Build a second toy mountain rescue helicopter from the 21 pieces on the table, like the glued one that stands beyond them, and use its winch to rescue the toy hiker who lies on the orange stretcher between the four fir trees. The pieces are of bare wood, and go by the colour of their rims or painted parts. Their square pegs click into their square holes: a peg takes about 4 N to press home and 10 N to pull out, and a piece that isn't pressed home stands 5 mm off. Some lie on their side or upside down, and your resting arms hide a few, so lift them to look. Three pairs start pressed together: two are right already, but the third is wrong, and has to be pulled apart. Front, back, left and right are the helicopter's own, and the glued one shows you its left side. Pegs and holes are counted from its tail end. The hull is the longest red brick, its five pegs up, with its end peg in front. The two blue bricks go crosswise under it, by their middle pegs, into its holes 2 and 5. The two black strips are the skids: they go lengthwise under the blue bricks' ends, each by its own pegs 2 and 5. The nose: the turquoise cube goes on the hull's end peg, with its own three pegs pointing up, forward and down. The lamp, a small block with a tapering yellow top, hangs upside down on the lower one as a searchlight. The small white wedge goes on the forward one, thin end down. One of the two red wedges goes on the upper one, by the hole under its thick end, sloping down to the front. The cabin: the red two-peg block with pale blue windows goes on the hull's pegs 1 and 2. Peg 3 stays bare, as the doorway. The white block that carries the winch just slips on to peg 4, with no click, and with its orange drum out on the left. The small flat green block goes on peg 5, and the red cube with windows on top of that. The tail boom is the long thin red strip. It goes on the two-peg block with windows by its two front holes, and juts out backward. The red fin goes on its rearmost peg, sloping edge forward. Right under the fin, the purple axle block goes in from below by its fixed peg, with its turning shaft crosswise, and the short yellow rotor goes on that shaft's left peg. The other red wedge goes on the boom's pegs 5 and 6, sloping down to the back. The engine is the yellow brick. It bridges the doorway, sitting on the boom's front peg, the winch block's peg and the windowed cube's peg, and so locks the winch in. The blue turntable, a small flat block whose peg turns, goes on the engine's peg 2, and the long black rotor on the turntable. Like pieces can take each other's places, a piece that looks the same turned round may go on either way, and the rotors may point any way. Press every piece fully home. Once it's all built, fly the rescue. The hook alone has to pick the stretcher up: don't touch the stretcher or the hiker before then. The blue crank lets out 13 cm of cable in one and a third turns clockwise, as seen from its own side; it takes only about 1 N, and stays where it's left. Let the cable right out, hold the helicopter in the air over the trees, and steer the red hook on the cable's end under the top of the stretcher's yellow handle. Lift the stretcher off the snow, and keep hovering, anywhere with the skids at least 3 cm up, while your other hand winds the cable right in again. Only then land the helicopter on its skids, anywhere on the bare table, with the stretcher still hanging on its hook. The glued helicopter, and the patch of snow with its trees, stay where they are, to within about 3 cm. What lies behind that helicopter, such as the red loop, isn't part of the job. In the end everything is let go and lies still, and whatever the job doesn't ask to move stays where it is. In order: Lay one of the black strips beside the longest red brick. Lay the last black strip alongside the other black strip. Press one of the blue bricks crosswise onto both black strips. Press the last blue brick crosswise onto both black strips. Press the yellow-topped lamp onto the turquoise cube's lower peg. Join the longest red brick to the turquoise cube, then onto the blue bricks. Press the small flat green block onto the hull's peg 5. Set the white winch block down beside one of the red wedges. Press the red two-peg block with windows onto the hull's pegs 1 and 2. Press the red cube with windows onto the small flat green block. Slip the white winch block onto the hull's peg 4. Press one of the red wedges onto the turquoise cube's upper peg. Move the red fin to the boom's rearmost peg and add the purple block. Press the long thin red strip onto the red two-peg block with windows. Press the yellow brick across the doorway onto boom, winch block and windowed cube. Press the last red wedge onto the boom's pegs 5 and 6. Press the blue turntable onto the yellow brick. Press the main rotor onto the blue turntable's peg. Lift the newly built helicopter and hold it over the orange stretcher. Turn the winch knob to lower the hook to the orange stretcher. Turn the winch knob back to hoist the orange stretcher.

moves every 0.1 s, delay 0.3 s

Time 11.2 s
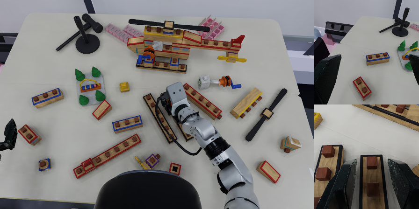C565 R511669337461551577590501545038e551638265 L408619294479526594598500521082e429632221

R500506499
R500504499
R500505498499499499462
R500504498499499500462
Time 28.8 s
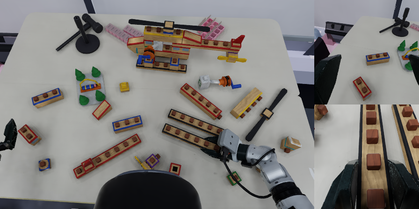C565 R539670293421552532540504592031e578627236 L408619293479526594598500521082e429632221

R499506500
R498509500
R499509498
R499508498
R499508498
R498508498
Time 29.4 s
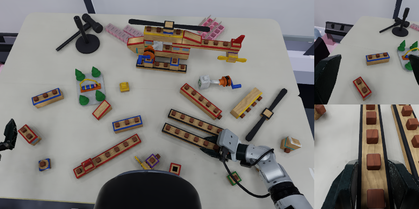C565 R539671294421551533540503592031e578628236 L408619293479526594598500521082e429632221

R499507498
R499504498
R499503498
R499502498
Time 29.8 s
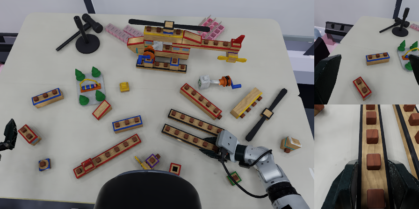C565 R539673294421551533540503591031e577629236 L408619293479526594598500521082e429632221

R499502498
R499502498
R499502499
hold
hold
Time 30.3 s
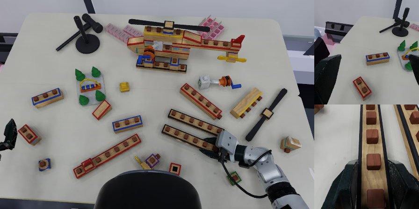C565 R539673293421551533540503592031e577629237 L408619293479526594598500521082e429632221

hold
hold
R500500500500500499518 L508502503498504501474
R500500500500500499518 L516503505496509502474
R501495500500500499516 L528505508494516503484
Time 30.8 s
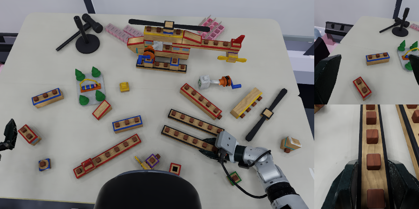C565 R538674293421552532540504592031e577629237 L408619293479526594598500521082e429632221

R502490499 L534506510493520504500
R504483499 L537506511493522504500
R504479499 L536506511493521504500
R504475499 L536506510493521504500
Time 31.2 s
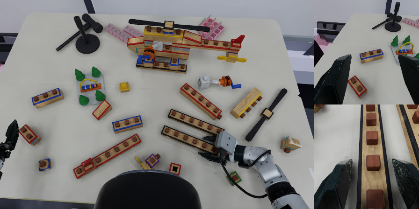C565 R538673293421553532539503592048e577628236 L414620295490530595599503510057e428630221

R503472499 L536506510493521504500
R502472500 L535507510493521504500
R501472501 L535507509493521504500
R500482502 L534509509493521504500
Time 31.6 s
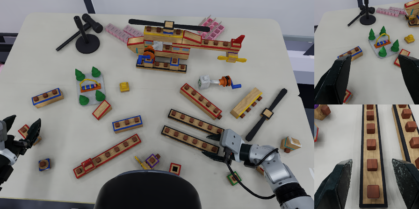C565 R540667292421553532539503592048e580623235 L427622298513538592598508483057e425625222

R499490502 L534510510494521504500
R499497501 L533517510494520503500
R500498501 L532522510494519503500
R501498501 L521518507495513502500
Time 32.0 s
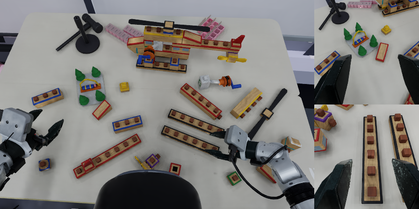C565 R541659292421553532539503592048e582618234 L440625301534548581589511456057e422620226

L520520507496513503500
L522523508496514503500
L521520507497513503500
L521524507495513502500
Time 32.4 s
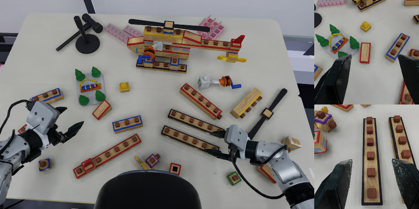C565 R540659292421552532539503592048e582618234 L450631303548555568578510438057e420616231

L524526507495514503500
L520523507496513503500
L521528505494513503500
L523530505494515503500
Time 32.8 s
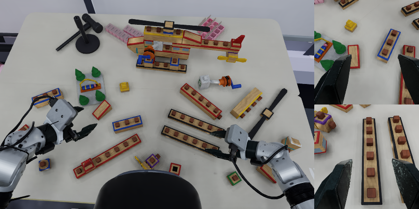C565 R541658292421552532540503592048e582618234 L458639306557559557566508425057e420615237

L520525505495513503500
L518527503494512504500
L517523505495512504500
L517520506497512503500
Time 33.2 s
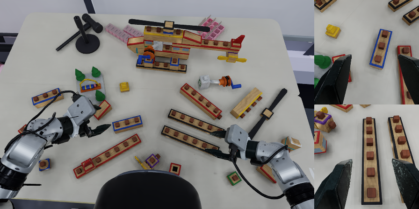C565 R541658292421552532540503592048e582618234 L467647308564563543552506415057e422616246

L512517505497509503500
L510512505499507503500
L509507506500506502500
L508505505500505502500
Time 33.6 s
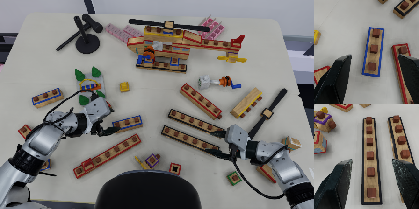C565 R541658292421552532540503592048e582618234 L473655309567568529539501408057e425621254

L507503505501505501500
L507502506501504501500
L507501506501504501500
L507500506501504501500
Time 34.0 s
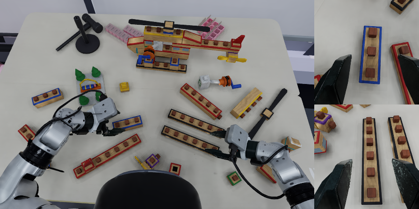C565 R541658292421552532540503592048e582618234 L476659309568570522532499405057e428623257

L506499506501504500500
L504497505502502500500
L503495505
L502494505503501500500
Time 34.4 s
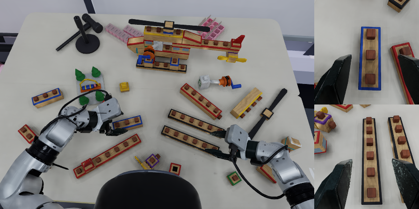C565 R541658292421552532540503592048e582618234 L478662309568571518528498404057e429624259

L502494505
L502494505
L502493505
L502495504
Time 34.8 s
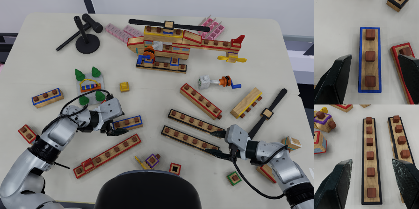C565 R541658292421552532540503592048e582618234 L479662309568572517527497404057e430624260

L501496503
L501497502
L500498501
hold
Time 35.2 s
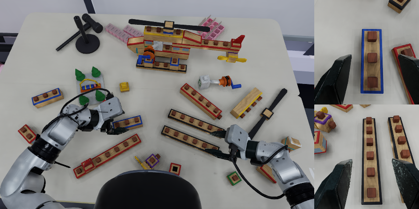C565 R541658292421552532540503592048e582618234 L479661310568571518527499404057e430624260

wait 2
L502510500
L502518501
L501519500
L499519499
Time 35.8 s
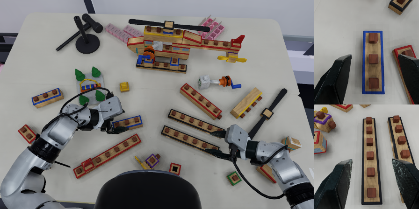C565 R541658292421552532540503592048e582618234 L479661311568571519527500404057e430624260

L500517498
L500514498
L500513498
L500513498
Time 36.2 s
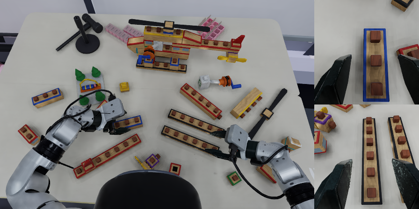C565 R541658292421552532540503592048e582618234 L480666311568570519526500404057e431627261

L501514497
L500511497
L500510497
L500511497
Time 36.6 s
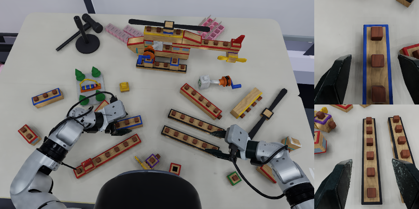C565 R541658292421552532540503592048e582618234 L481669311568570519526500404057e432628261

L500511497
L500509497
L500508497
L500507497
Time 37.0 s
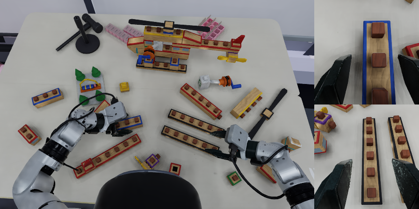C565 R541658292421552532540503592048e582618234 L481671312568570519526500404057e433629261

L500506497
L500505496498501500460
L500504496499501500460
L500504497499501500460
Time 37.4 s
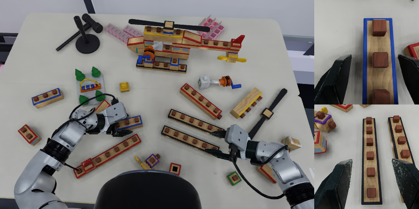C565 R541658292421552532540503592048e582618234 L481672312568571519527501404057e434630261

L500503497499500500469
L500504497498500501469
L500503497499500501469
L500503497
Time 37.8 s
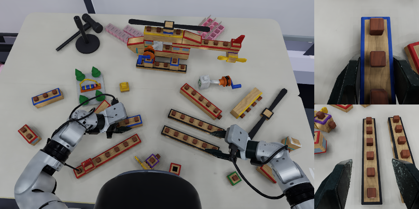C565 R541658292421552532540503592048e582618234 L481672312569570519526501403032e434630261

L500503497
L500503497
L500503497
L500503497
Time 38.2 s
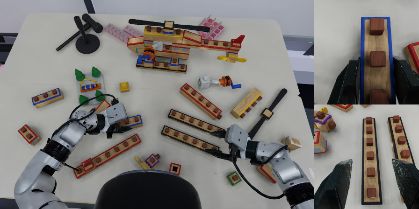C565 R541658292421552532540503592048e582618234 L481672312568571519526501403032e433630261

L500503497
L500503498
L499503498
L500497498
L500490498
L507477498498495500490
L515464501500490499490
L527457504502485498490
L532458503502481498490
L532463502501481499490
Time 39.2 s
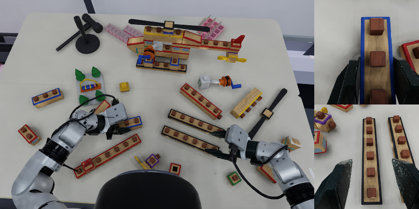C565 R541658292421552532540503592048e582618234 L481670310566573519529499404032e433629261

L528466501500482500490
L522472502500483501490
L519476501500484501490
L516484502500484501490
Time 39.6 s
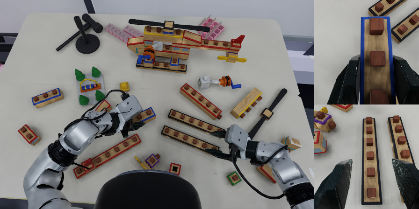C565 R541658292421552532540503592048e582618234 L493657311562571534548499412032e438631265

L520489498499486500490
L530498496499485498490
L532504498499483498490
L534511499499480499490e527508500
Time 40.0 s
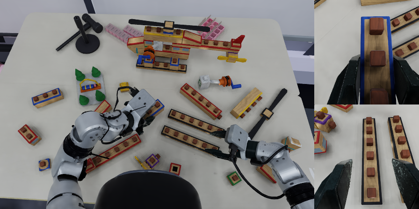C565 R541658292421552532540503592048e582618234 L500650312552571547565502424032e450634271

L532514499499480500490e529508497
L523511499500485500490
L519509501501488500490
L514510503502489501490
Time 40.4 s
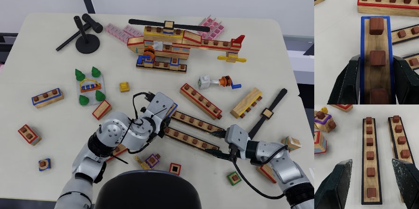C565 R541658292421552532540503592048e582618234 L511652311542571556580501439032e461637272

L517510501501490500490
L513509502501491500490
L509505502501494500490
L507505501501497500490
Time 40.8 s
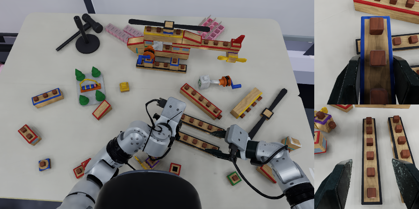C565 R541658292421552532540503592048e582618234 L518656311534571562588500452032e468639270

L506505500501498499490
L506506499
L506505499
L507505499501499499490
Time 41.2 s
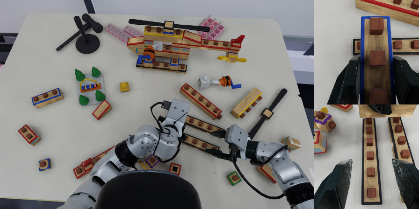C565 R541658292421552532540503592048e582618234 L519659312528571564591501459032e471640268

L506504499
L506502499
L505499499
L504498499
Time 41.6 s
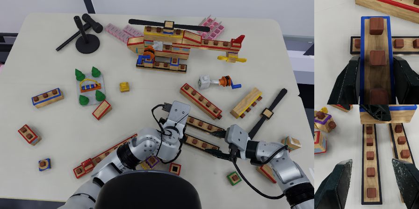C565 R541658292421552532540503592048e582618234 L520662312527571565592501461032e471641267

L505497499
L505497499
L504497499
L503497500
